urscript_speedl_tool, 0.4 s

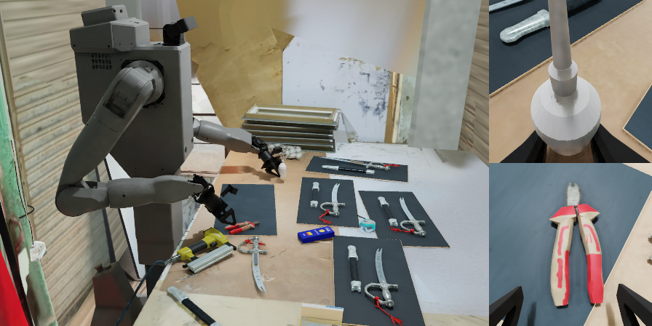R -62 854 1701, 54 79 31, 47 2 -88, 79. L 183 875 2232, 57 51 -65, -75 -1 -66, 36. Camera 914, 0 34 94, 100 0 0

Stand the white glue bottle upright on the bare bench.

speedl(in_tool([0.006, -0.005, -0.002, 0.02, 0.01, 0.01]), a=5) # right
rq_move(27) # right
speedl(in_tool([-0.068, -0.026, 0.019, 0.06, -0.01, -0.04]), a=5) # left
rq_move(255) # left
